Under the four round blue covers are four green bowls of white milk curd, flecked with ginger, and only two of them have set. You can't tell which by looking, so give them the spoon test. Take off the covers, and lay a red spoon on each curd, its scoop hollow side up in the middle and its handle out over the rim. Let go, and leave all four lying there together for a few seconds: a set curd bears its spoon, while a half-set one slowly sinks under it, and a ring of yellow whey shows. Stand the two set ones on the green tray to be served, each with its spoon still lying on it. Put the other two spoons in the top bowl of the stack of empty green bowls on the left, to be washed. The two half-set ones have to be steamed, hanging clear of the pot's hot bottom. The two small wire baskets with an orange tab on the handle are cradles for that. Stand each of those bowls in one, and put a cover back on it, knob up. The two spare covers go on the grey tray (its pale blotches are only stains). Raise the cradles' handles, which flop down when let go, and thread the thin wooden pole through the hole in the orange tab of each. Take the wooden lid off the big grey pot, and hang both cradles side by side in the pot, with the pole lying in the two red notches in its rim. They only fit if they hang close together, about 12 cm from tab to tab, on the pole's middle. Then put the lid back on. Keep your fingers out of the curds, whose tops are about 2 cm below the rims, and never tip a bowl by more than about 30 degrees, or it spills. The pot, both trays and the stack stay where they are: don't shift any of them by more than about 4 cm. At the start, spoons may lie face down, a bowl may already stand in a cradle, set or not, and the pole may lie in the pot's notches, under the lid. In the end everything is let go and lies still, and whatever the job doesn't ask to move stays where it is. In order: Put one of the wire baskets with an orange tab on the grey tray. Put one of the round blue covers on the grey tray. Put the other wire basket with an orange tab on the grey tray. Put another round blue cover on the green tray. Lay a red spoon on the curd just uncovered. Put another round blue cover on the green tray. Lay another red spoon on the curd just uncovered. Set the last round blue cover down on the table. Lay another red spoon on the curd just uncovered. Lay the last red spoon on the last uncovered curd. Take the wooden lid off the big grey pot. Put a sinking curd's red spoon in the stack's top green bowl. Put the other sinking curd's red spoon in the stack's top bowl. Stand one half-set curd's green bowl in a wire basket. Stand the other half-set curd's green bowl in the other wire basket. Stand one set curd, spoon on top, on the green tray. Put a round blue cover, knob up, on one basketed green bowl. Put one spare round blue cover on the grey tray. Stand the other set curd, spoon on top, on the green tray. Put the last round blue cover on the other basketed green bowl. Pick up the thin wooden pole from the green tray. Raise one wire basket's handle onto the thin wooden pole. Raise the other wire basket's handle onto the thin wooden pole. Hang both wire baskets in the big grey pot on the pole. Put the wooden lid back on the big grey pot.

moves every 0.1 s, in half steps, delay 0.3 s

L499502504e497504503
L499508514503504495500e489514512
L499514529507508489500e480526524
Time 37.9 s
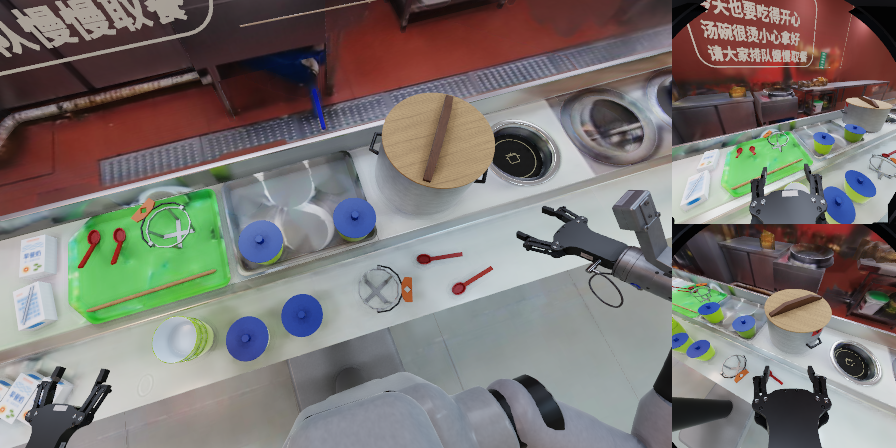C570 R597647302449558564577497564071e632658196 L392648236507527596600501493071e443669127

L499520545510510486500e468536535
L505524563512514485500e461544548
L511528577511518482500e454546559
L519530589510522484500e447544569
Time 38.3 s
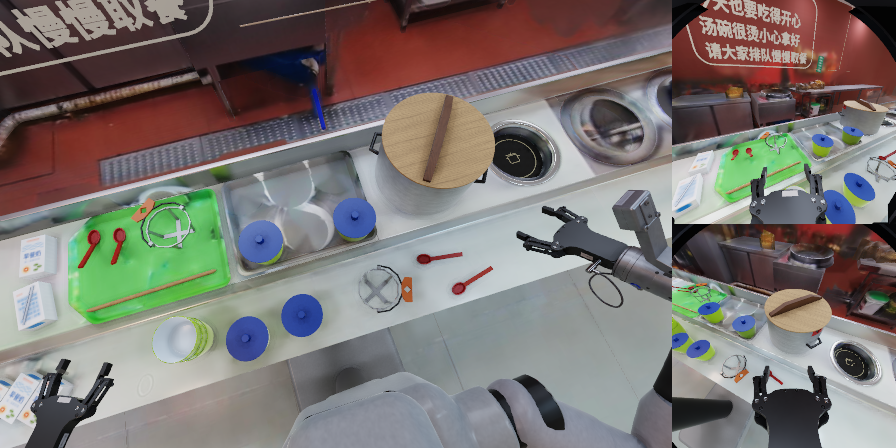C570 R597647302449558564577497564071e632658196 L392650240511524596599497489071e440672130

L527528598507524487500e444538576
L538526604505526489500e441530580
L544524602500528492500e443520580
L546524596497526495500e445512577
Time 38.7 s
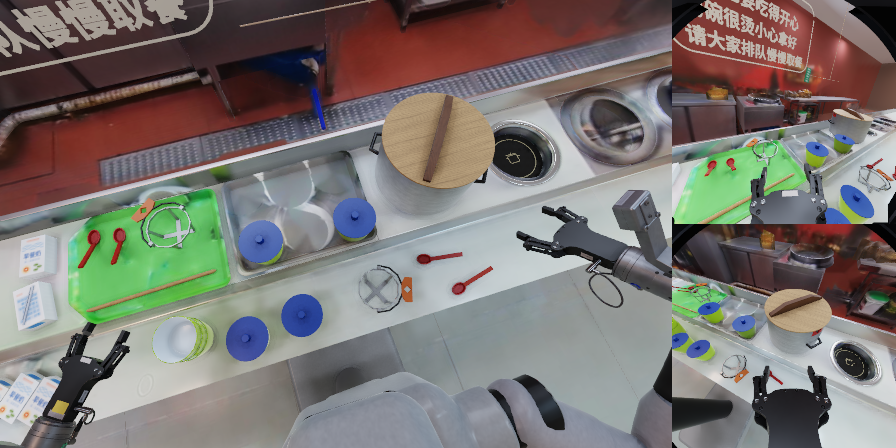C570 R597647302449558564577497564071e632658196 L395657255526516595596487476071e431680141

L544518587496522499500e451504570
L539518574495520503500e458498561
L532516560495516505500e466494551
L524510543495510503500e476494537
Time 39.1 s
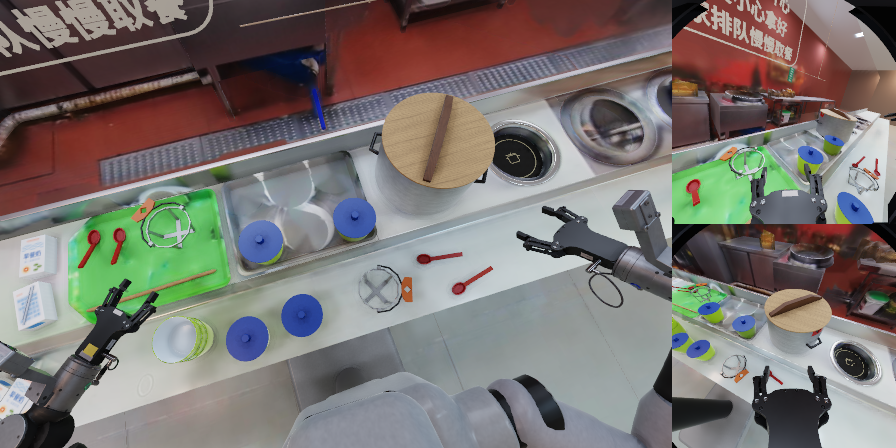C570 R597647302449558564577497564071e632658196 L403663275543515589590482460071e420684156

L514506526498506501500e486496521
L503502511e493498511
hold
hold
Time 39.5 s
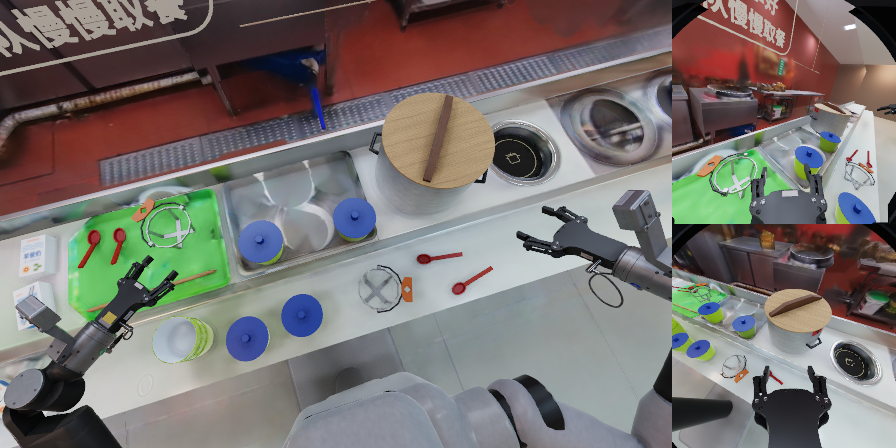C570 R597647302449558564577497564071e632658196 L409666285551519584586482452071e414684165

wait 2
L503502505e497498503
L509508515497504503500e491496512
L517514529495508505500e481492526
L523518541492512508500e474486539
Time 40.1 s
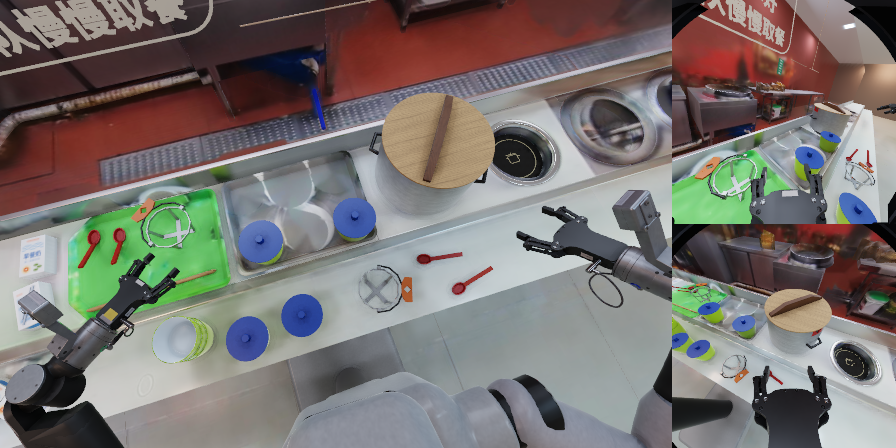C570 R597647302449558564577497564071e632658196 L409666286551519584586482452071e413683166

L527524550489512512500e468478546
L524528553488512515500e463472550
L518536552485512519500e462464552
L507540547482512522500e462456552
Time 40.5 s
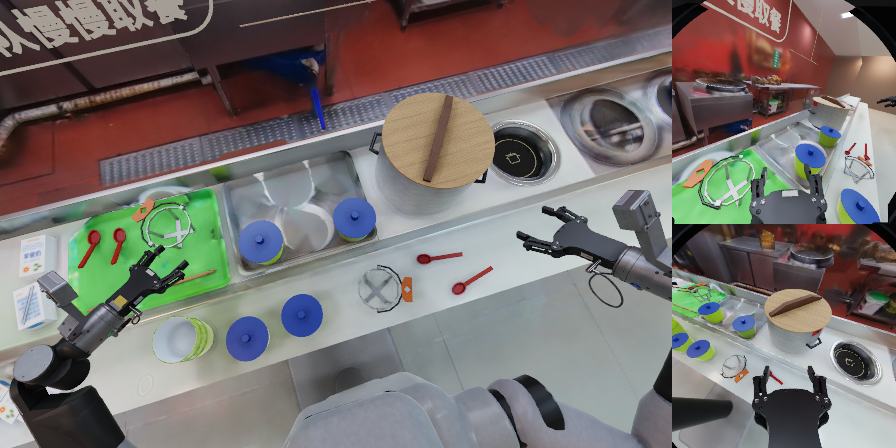C570 R597647302449558564577497564071e632658196 L412670292555526579583484447071e409681171

L494540542481508524500e463450548
L477540533481504526500e465448541
L461542525481500528500e469446533
L451536514481498526500e475448527
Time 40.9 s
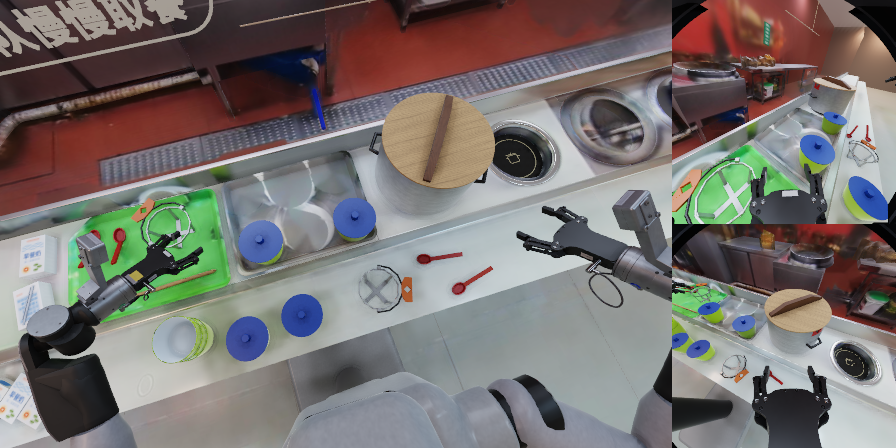C570 R597647302449558564577497564071e632658196 L415678302556543571581488442071e402674181

L445530507483496525500e479454519
L448522503487496519500e484462513
L457516499490496514500e488470507
L471508499494498509500e493482502
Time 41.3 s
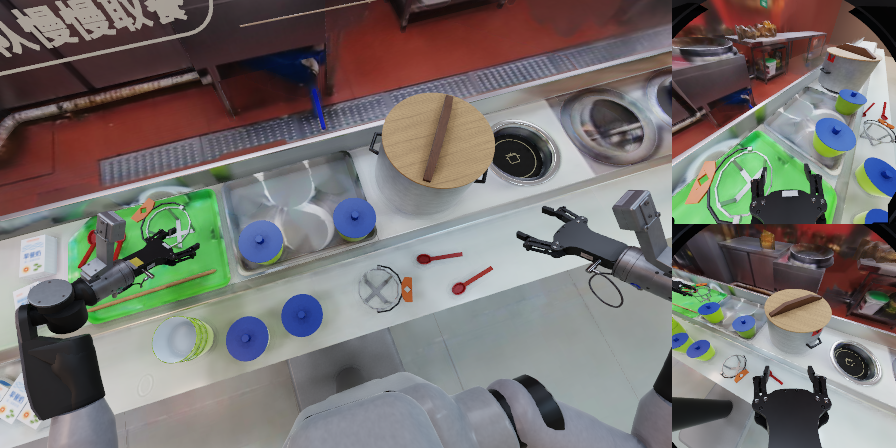C570 R597647302449558564577497564071e632658196 L407686306547562563582496444071e397664187

L488502499e498492501
hold
hold
hold
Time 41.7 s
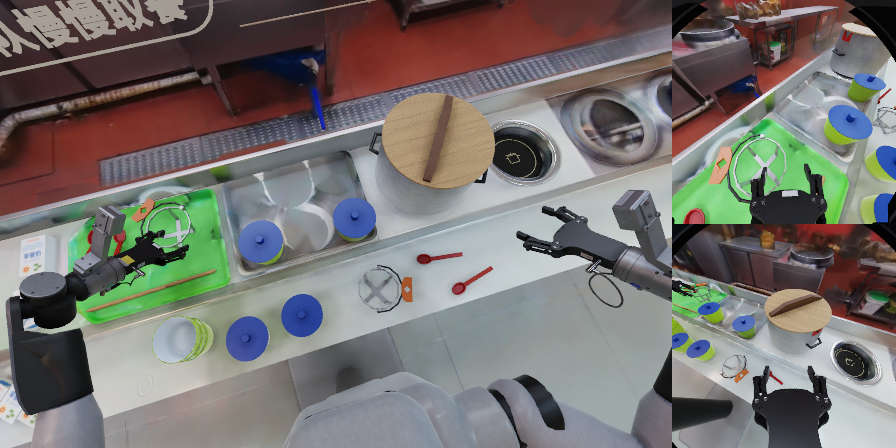C570 R597647302449558564577497564071e632658196 L400689306540569560584499445071e395659189

hold
L504510507502500500460
L509518513502500500460
L517526515500500500470
L512520509498500500489
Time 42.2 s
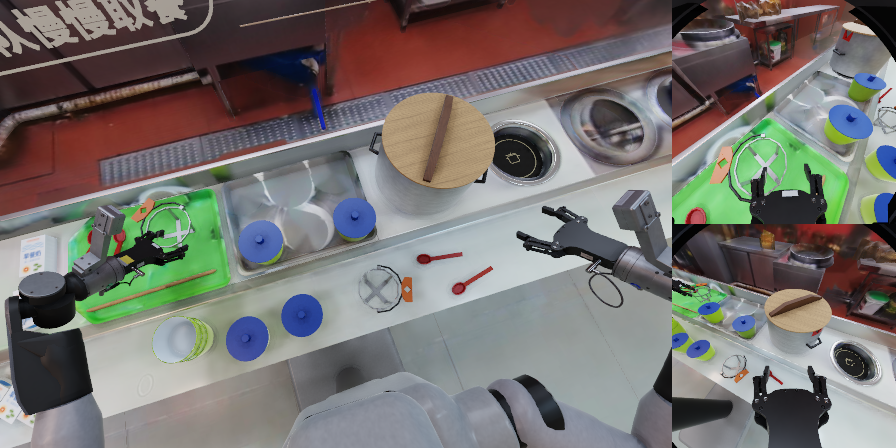C570 R597647302449558564577497564071e632658196 L399689306539569560584500446065e395659189

L510518509
L508518510
L509520513
L506516510
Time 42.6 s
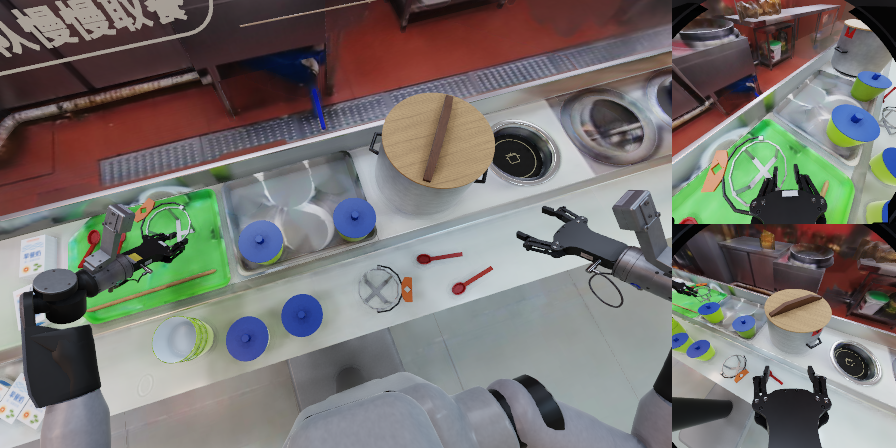C570 R597647302449558564577497564071e632658196 L401693308539570560584500446030e395661190

L506516510e499498504
L504516509e499496504
L502514507
L500508506
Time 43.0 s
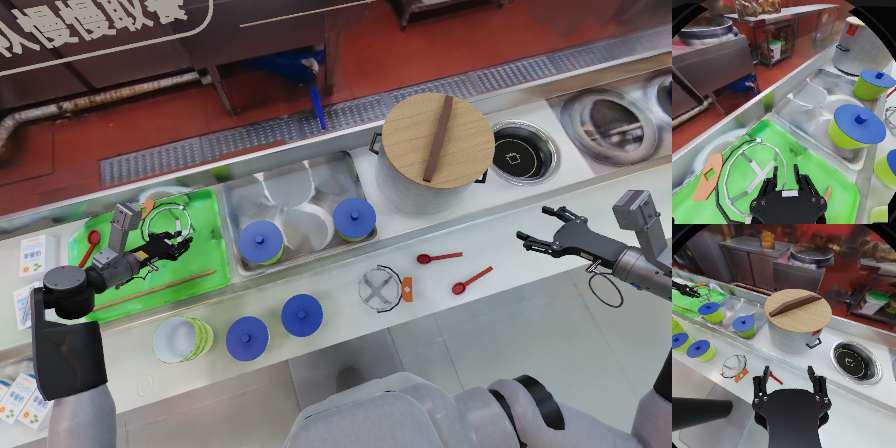C570 R597647302449558564577497564071e632658196 L403696310539569560584500445029e396662192

L503504505500500500471
L500502502500500500471
L500500502502500500483
hold
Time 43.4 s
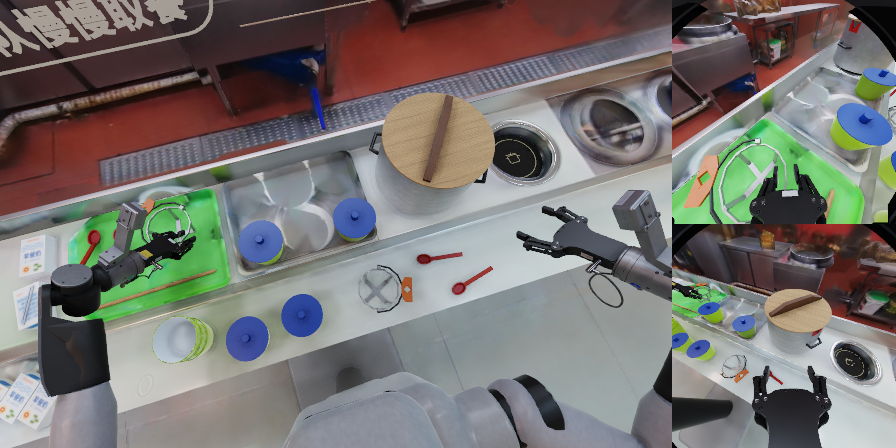C570 R597647302449558564577497564071e632658196 L404698311539570560584500445024e396662193

hold
hold
L500488500
L500476500
